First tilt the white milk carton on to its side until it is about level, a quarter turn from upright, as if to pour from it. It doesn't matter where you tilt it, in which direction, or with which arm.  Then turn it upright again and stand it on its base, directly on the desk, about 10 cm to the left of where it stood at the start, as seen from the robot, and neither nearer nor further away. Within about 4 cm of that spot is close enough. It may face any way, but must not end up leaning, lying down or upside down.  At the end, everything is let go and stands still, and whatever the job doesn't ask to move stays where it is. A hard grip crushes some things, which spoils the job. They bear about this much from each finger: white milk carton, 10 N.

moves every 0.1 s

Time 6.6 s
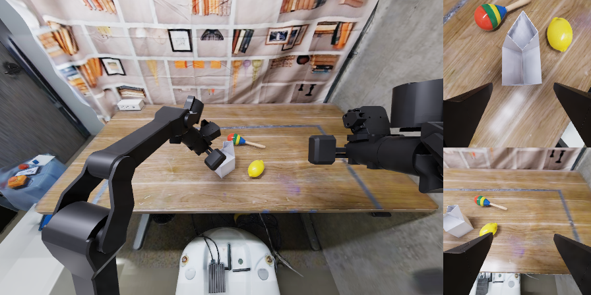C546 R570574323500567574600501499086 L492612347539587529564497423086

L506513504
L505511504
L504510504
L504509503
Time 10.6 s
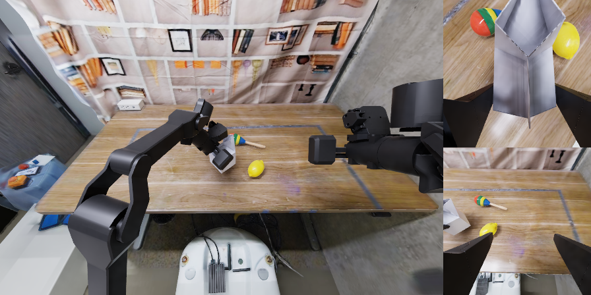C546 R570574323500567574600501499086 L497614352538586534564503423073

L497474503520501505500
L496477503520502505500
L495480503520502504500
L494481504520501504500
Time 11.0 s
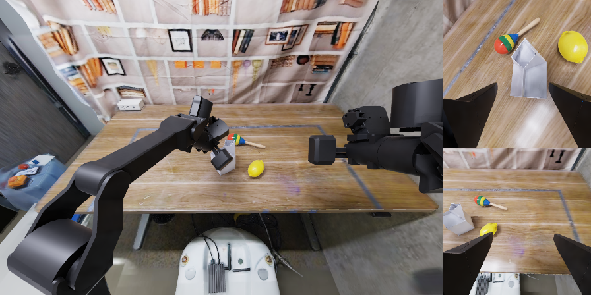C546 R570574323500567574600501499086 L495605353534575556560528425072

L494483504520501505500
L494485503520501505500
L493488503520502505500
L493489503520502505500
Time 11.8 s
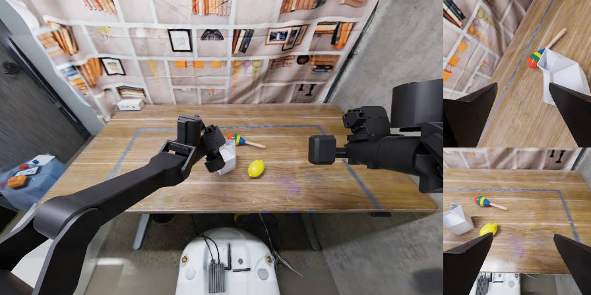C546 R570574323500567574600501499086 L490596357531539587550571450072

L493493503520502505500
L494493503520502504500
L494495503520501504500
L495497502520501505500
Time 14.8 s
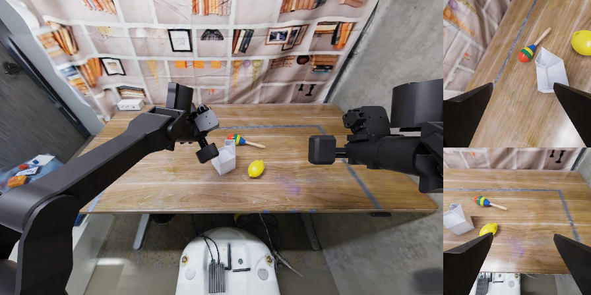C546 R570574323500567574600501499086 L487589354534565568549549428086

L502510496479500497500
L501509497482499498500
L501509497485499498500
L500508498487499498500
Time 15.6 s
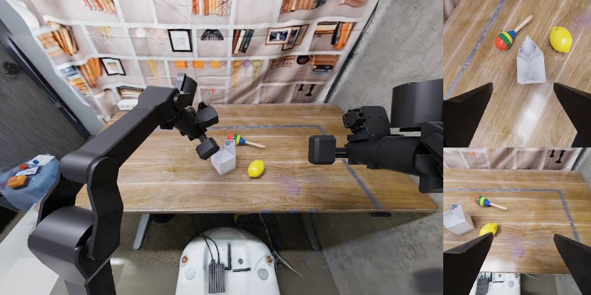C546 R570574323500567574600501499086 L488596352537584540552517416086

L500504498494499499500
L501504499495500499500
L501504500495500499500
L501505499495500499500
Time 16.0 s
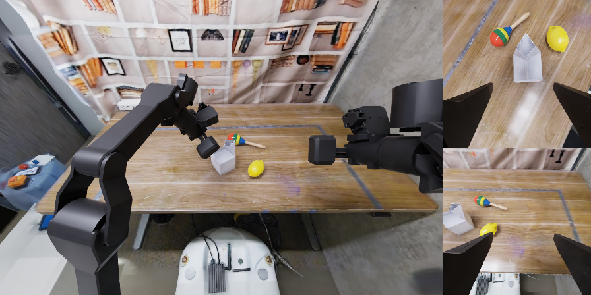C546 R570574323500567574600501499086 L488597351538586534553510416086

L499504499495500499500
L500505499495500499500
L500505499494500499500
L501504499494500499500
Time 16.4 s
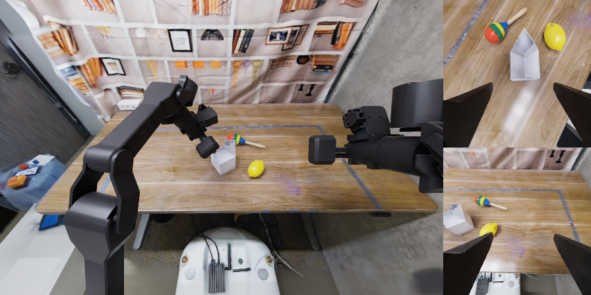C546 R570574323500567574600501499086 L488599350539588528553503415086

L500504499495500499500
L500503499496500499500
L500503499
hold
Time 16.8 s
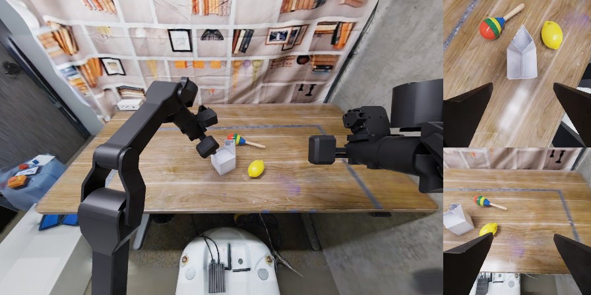C546 R570574323500567574600501499086 L488600350540589523553498415086

hold
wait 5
L503505501
L505511502499500501500
L506514503
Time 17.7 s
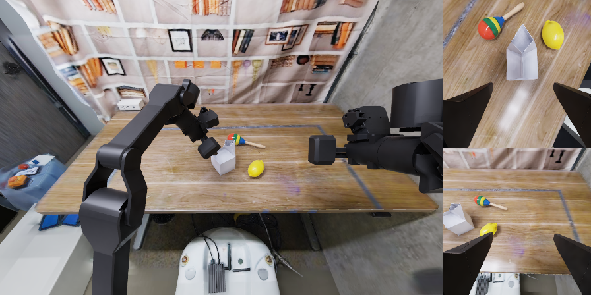C546 R570574323500567574600501499086 L489603350540589523553498415086

L505512503
L503511502
L504511502
L505512503
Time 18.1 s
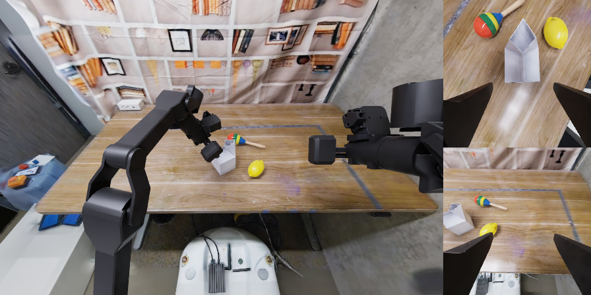C546 R570574323500567574600501499086 L491607351539589523553498415086

L506513503499500501500
L506514503
L504510502
L503510503
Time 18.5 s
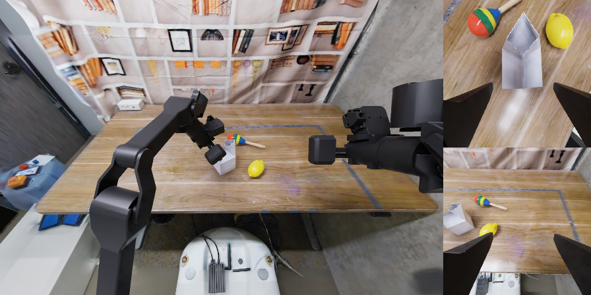C546 R570574323500567574600501499086 L493612352539590522553498415086

L504510503
L505512502
L505510502499500500500
L503509502
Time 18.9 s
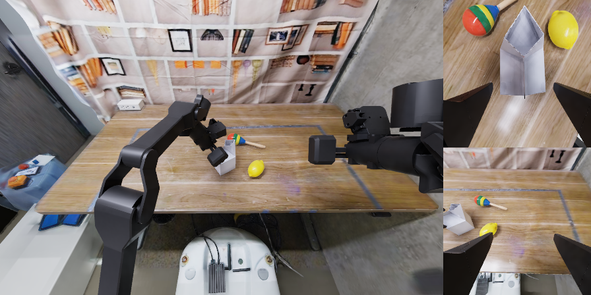C546 R570574323500567574600501499086 L495616353538590521553497415086

L503508503
L502507502
L502505501
L502505501
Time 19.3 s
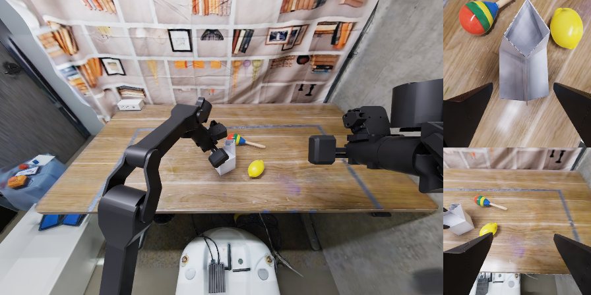C546 R570574323500567574600501499086 L495618353539590521553497415086

L503505501
L502505501
L501505502
L502506501
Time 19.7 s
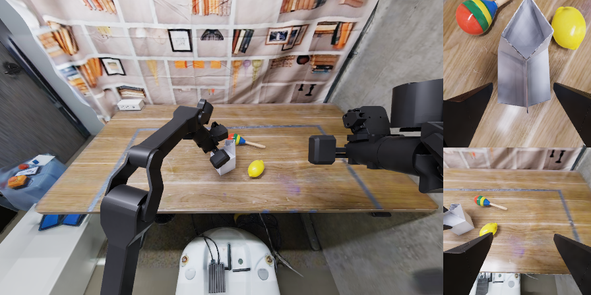C546 R570574323500567574600501499086 L496620354539590521553497415086

L502505501
L502505501
L501506501
L502505501
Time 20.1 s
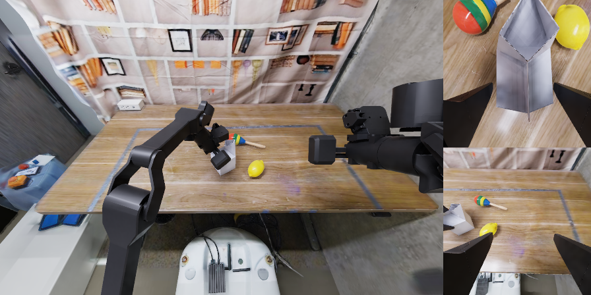C546 R570574323500567574600501499086 L497622354539590521553497415086

L502505501
L502505501
L501505501
L501503501
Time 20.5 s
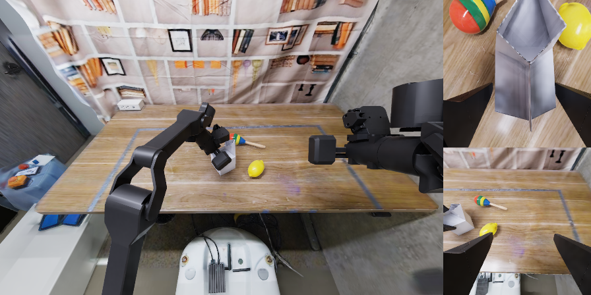C546 R570574323500567574600501499086 L498624355539590521553497415086

L500502500500500501486
L500500501500500501486
hold
hold
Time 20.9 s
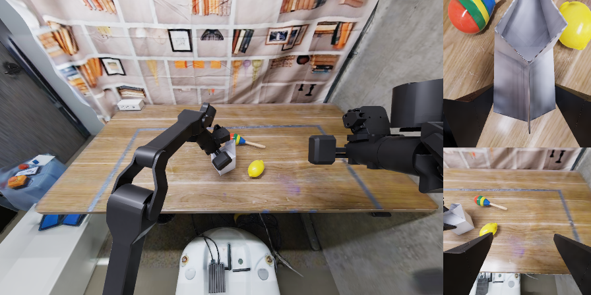C546 R570574323500567574600501499086 L498624355538590521553497415073

hold
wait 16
L499485500
L499470500
L500465500508500499500
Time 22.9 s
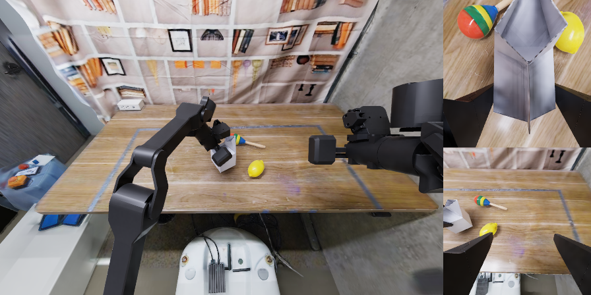C546 R570574323500567574600501499086 L498616355538590522553498415073

L499469501516501499500
L498475502521502500500
L497477502521502500500
L497478502521502499500
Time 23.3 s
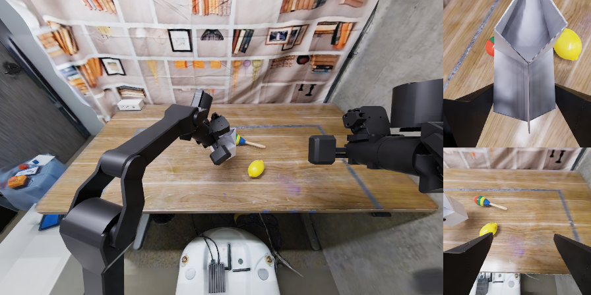C546 R570574323500567574600501499086 L497607356539581544551521417073

L495482502520501499500
L494484503520501500500
L493486503521502500500
L493487503521502499500
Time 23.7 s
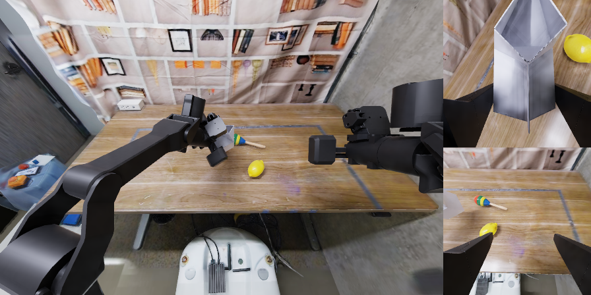C546 R570574323500567574600501499086 L495600358541565564549543425073

L493488503521502499500
L493490502520501500500
L493491502520501500500
L492492502521502500500
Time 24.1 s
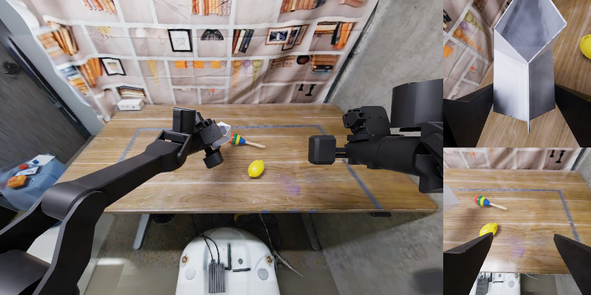C546 R570574323500567574600501499086 L492596360543544579548563439073

L493493502521502499500
L493493502521502499500
L494494501520502499500
L495495501520502500500
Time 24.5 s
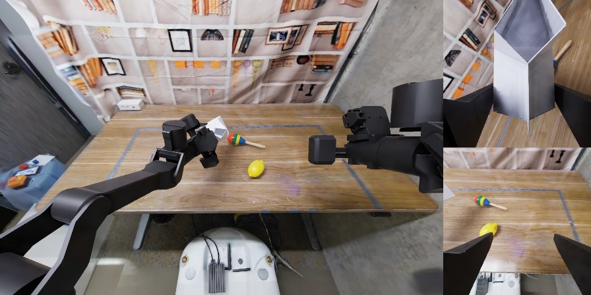C546 R570574323500567574600501499086 L489593361546519587547577458073

L494495501521501500500
L495495501521501500500
L496495500521502500500
L498495500520502499500
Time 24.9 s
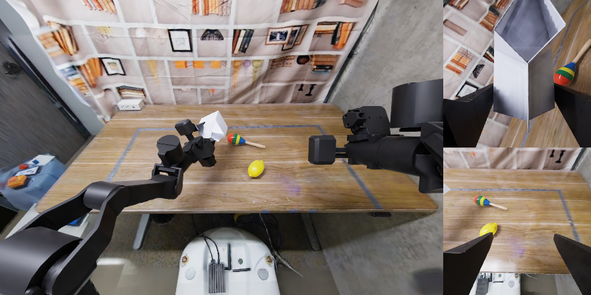C546 R570574323500567574600501499086 L488590362548494587547586481073

L499494500521502499500
L500497500512501500500
L500499499504500501500
hold
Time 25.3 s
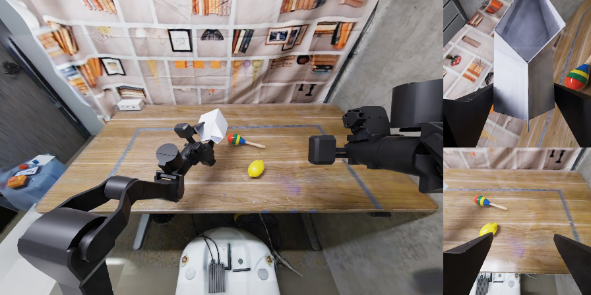C546 R570574323500567574600501499086 L488589362550482585546588492073

hold
hold
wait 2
L500502500492499499500
L499504500484498499500
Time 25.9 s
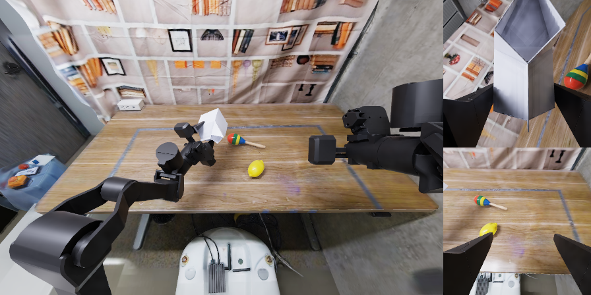C546 R570574323500567574600501499086 L488590362549487586546588487073

L497505499480497499500
L495506498479496498500
L494505497479496498500
L494505497479497498500
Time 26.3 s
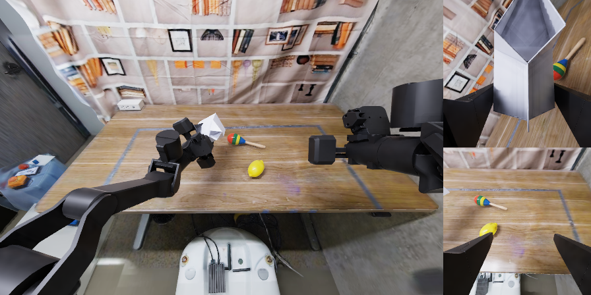C546 R570574323500567574600501499086 L486592361544511589550580465073

L492506497480497499500
L491505496480496499500
L491506496480496499500
L490506496479496499500
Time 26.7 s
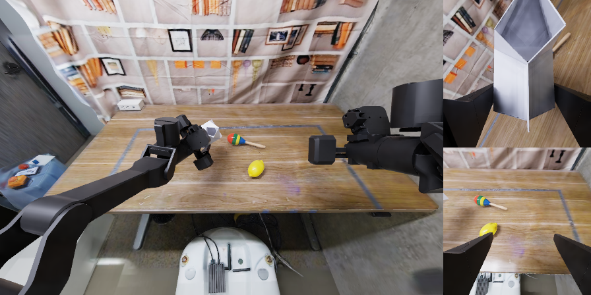C546 R570574323500567574600501499086 L482595359540536585553566447073

L490508495479497499500
L490508494479497498500
L491510495480496498500
L491510495480496498500
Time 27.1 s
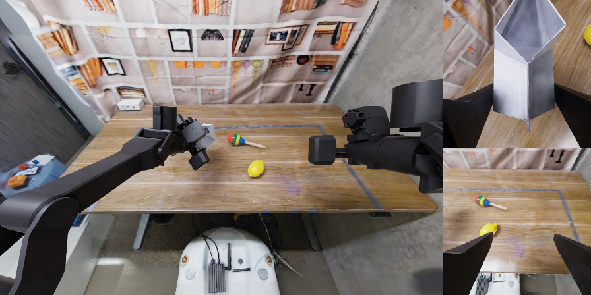C546 R570574323500567574600501499086 L478598356536557574558548434073

L491512495480497499500
L492512495480497499500
L495508498487498499500
L496509498488498499500
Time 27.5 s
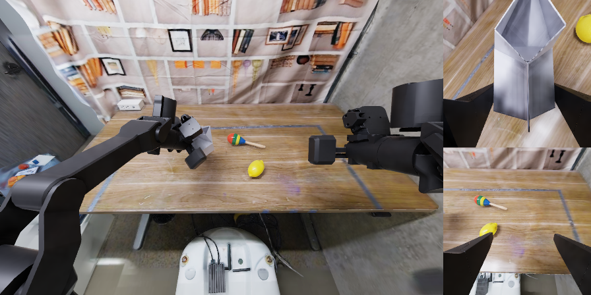C546 R570574323500567574600501499086 L475602354535572560561531427073

L495512497486498499500
L495512497487497499500
L497512498488498499500
L498513499488498499500
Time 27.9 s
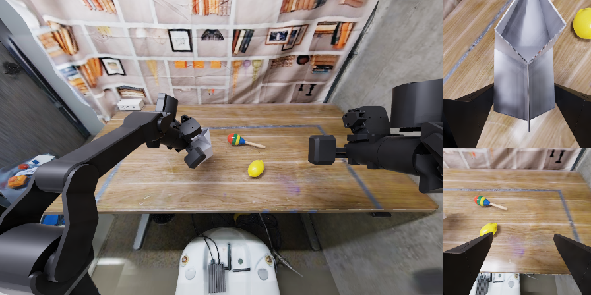C546 R570574323500567574600501499086 L474607353534581547564517425073

L497516498486498499500
L498510498492498499500
L499509499493499499500
L499511499492499500500
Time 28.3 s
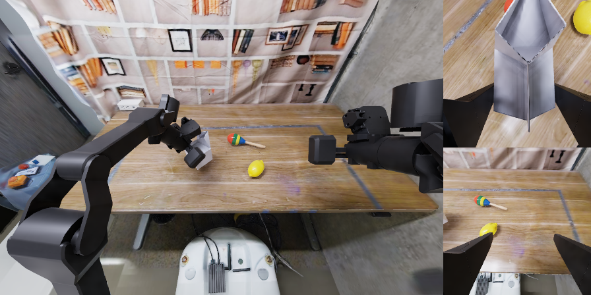C546 R570574323500567574600501499086 L473611352534586537566507425073

L499512499492498500500
L500511499493498499500
L500510500493499499500
L499507500494499500500
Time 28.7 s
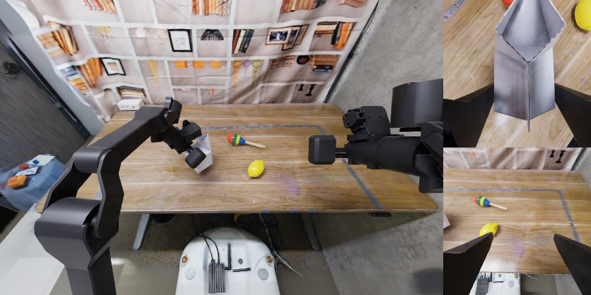C546 R570574323500567574600501499086 L473615351534590529567499426073

L500506500
L500506500
L500508500
L500507500
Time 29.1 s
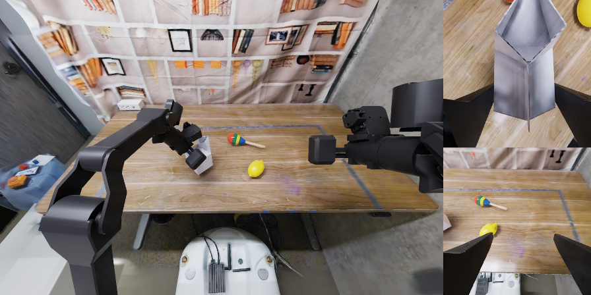C546 R570574323500567574600501499086 L473618351534590528567498426073

L499507500
L499505501
L500505500
L499505500
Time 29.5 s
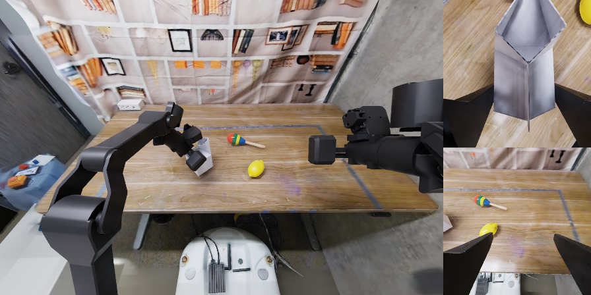C546 R570574323500567574600501499086 L473620351534590528567498426073

L500506500
L500505500
L500505500
L500506500
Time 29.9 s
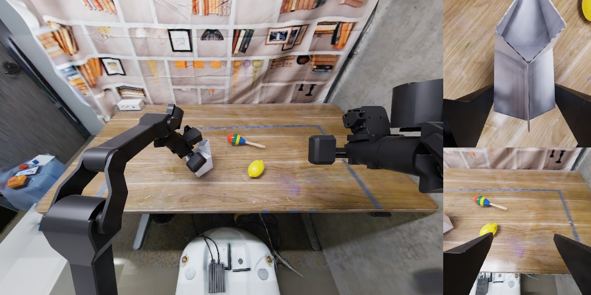C546 R570574323500567574600501499086 L473622351534590528567498426073

L500506500
L500505500
L500504499
hold
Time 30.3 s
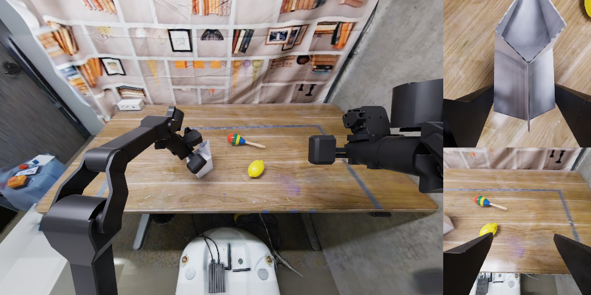C546 R570574323500567574600501499086 L473623351534590528567498426073

hold
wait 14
L500500500501500500512
L500501501500500500512
L500500501500500500508
